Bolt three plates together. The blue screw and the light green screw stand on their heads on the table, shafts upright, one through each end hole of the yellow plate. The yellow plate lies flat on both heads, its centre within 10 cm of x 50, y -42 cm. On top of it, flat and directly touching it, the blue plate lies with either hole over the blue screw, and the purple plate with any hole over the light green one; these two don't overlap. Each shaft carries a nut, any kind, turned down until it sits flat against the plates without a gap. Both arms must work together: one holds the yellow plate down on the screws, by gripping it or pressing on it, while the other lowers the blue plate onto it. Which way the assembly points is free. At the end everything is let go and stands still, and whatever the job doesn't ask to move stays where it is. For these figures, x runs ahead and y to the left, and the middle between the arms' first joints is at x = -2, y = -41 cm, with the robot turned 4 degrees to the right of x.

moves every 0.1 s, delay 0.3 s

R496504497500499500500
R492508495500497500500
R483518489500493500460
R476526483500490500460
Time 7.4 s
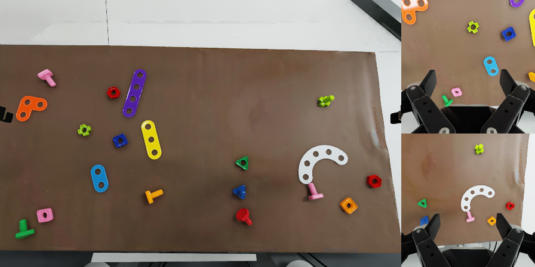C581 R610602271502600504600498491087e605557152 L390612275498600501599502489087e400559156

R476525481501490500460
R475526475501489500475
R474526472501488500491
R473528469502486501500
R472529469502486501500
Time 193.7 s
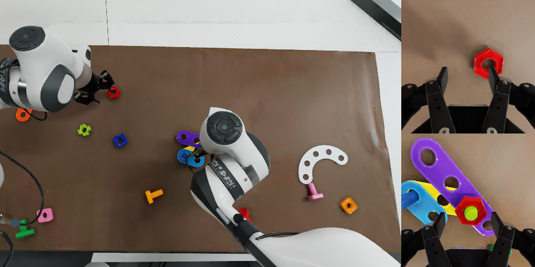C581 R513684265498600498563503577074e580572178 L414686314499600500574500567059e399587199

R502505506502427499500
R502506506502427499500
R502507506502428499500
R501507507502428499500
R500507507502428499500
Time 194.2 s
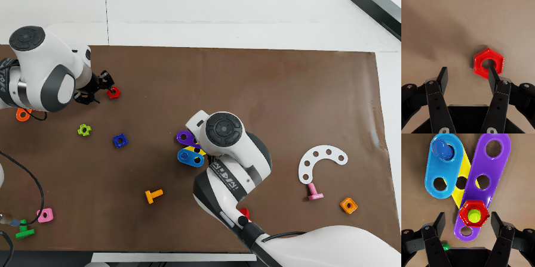C581 R514683265499600498481502598074e583572179 L414686314499600500574500567059e399587199

R499507508502428500500
R500507508502428500500
R500507508502440500500
R500506508502452500500
R499506507502471499500
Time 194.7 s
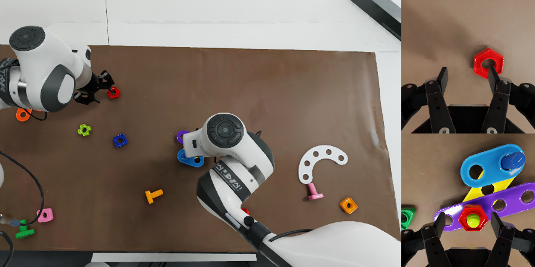C581 R514684265500600498405500531074e587572181 L414686314499600500574500567059e399587199

R499505507502485499500
R499505507502494499500
R500504507502497499500
R501505508
R501505508
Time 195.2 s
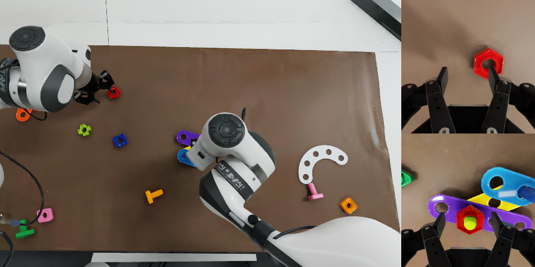C581 R514684265500600498400500500074e589573182 L414686314499600500574500567059e399587199

R500504507
R499503506
R497501505
R496500504
R496499502
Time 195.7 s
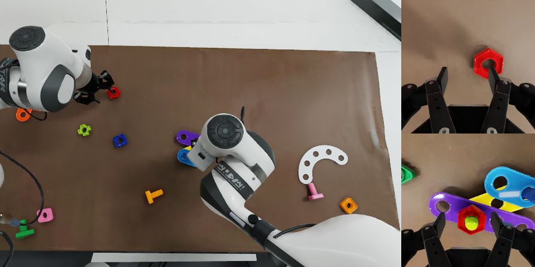C581 R515685266501600499400501497074e589573183 L414686314499600500574500567059e399587199

R497499501
hold
hold
hold
hold
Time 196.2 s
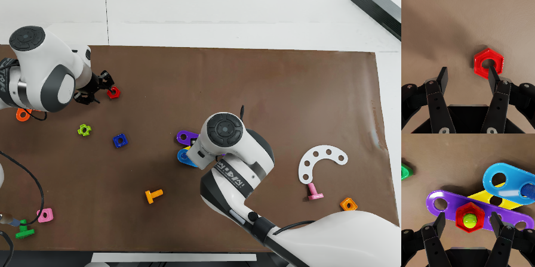C581 R514685267500600500400500498074e589574184 L414686314499600500574500567059e399587199

R500500499500501500460
R500500499500502500460
R500500499500502500460
R501500500500501500460
R501500500500501500460
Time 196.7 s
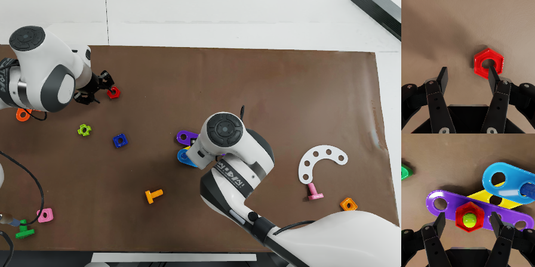C581 R514685267500600500400500500051e589574184 L414686314499600500574500567059e399587199

R501500500500501500460
R501501500500509500460
R501502500500516500490
R501502500499537500490
R502503499499555500490
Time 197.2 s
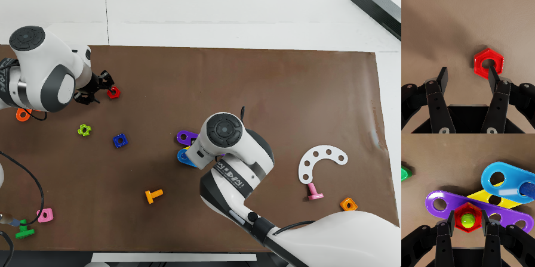C581 R513685267500600500400500505044e589574184 L414686314499600500574500567059e399587199

R502503499499568500490
R503503498499573501490
R504503497499576501490
R504503497499577502490
R504503496499577502490
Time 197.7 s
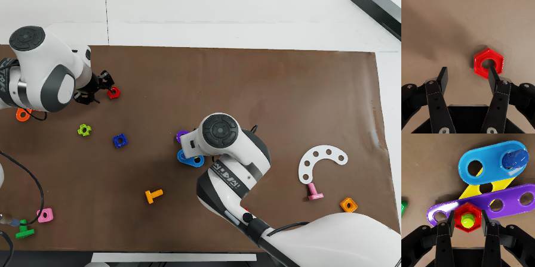C581 R513685268501600501424500565044e586574183 L414686314499600500574500567059e399587199

R505503496498577502490
R505503495498577502490
R505503495498577502490
R505503494498577502490
R505503494498577502490
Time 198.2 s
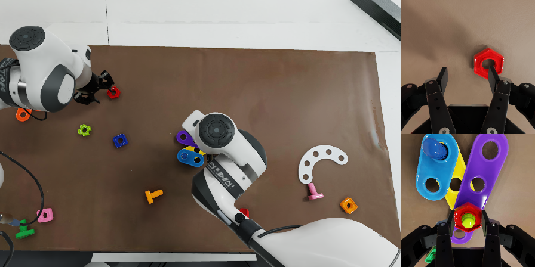C581 R513685268501600502516498599044e582574181 L414686314499600500574500567059e399587199

R504503493498577502490
R504503493498577502490
R504503492497577503490
R503503492497577503490
R503503492497577503490
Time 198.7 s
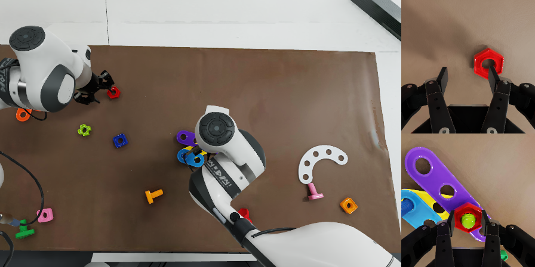C581 R513686269501600503593498538044e578574179 L414686314499600500574500567059e399587199

R502503491497577503490
R501503491498577503490
R500503491498576503490
R500503491498577503490
R500503491498577504490
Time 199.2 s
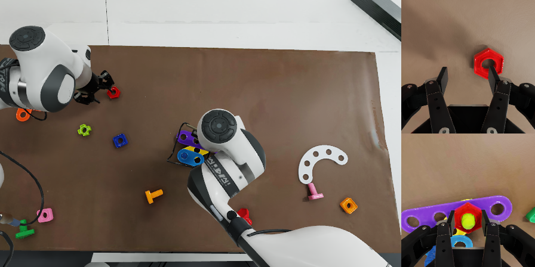C581 R514686269502600503580500440044e576574177 L414686314499600500574500567059e399587199

R500503492498577504490
R500503492499577504490
R500503493499563503490
R500503493499550503490
R500503494499530503490
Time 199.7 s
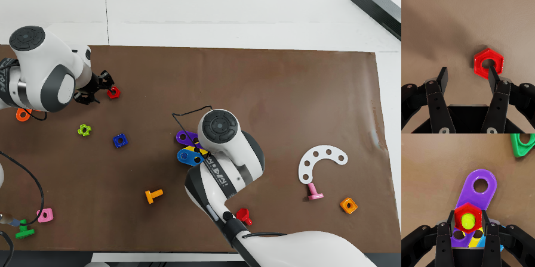C581 R514686268503600502482502402044e573574174 L414686314499600500574500567059e399587199

R500503495498516504490
R501502495498508504490
R501502495498504504490
R501502495498503503490
R501502495499502503490
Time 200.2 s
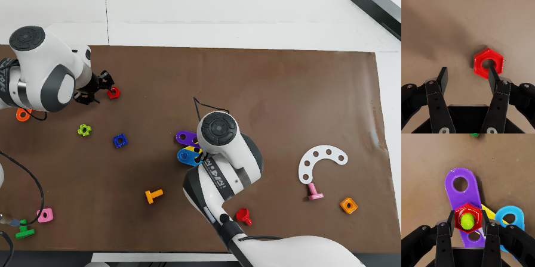C581 R514686268503600501452503412044e571574173 L414686314499600500574500567059e399587199

R501502495
R501502495
R501502495
R501502495
R501502496
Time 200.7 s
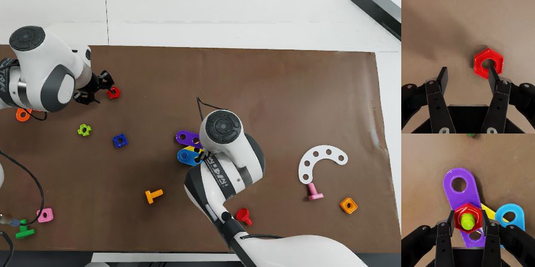C581 R513686268500600501449501414044e572573173 L414686314499600500574500567059e399587199

R501502496
R501502496
R501502496
R501502496498499499530
R501502496498499499530
R501502496498499499530
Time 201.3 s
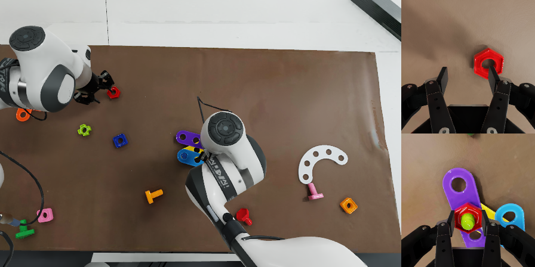C581 R514686268500600502449501414044e572573172 L414686314499600500574500567059e399587199

R500501497499499500524
R498496503500499500511
R497492506
R497492506
R498493506
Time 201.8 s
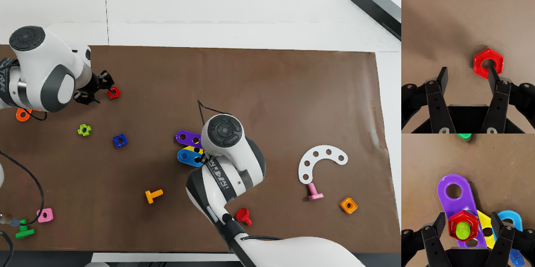C581 R514688265501600499449500414074e572573172 L414686314499600500574500567059e399587199

R499495504
R500498502
hold
hold
R501501502
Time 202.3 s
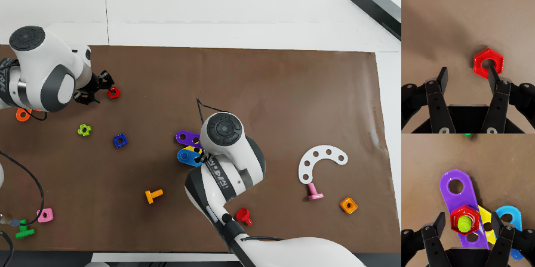C581 R513686267500600500450500414074e572573172 L414686314499600500574500567059e399587199

R501499503
R501499503500478500500
R500500503500455500500
R500501502500439500500
R500501502500432500500
R501501502501429499500
R501501503502428498500
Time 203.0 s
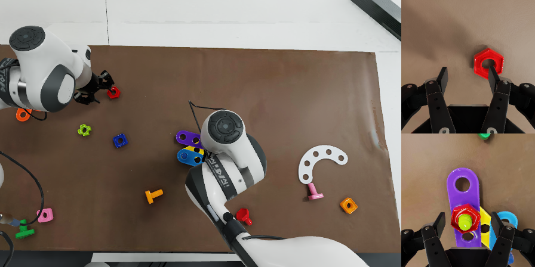C581 R513686267499600499492499400074e573573173 L414686314499600500574500567059e399587199

R501501502502428498500
R500501502502427498500
R500501503502427499500
R501501503502427499500
R501502504502428499500
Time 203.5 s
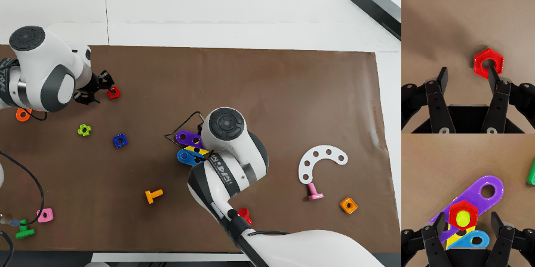C581 R514686266498600498578500437074e576573176 L414686314499600500574500567059e399587199

R501502503503428498500
R500502503503427498500
R499502503503427499500
R499503503502427499500
R500503504502427499500
